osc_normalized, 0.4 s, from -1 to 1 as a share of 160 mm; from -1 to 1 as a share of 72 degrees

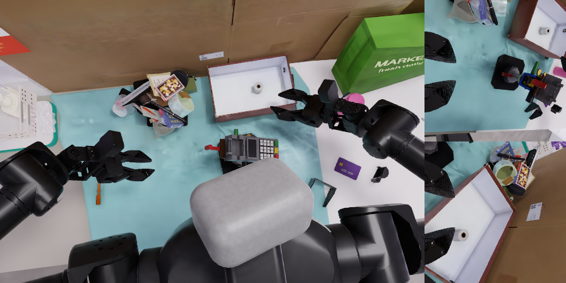R 399 -198 144, 46 66 -59, 75 -65 -13, 49. L 233 217 208, -3 -64 -77, -94 -24 23, 27. Camera 139 44 1116, 16 -2 -99, -12 -99 0

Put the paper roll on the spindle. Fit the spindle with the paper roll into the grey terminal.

[0.298, 0.075, -0.324, -0.186, 0.125, -0.059, -0.05, -0.128, 0.343, -0.194, 0.089, 0.030, 0.215, 0.39]
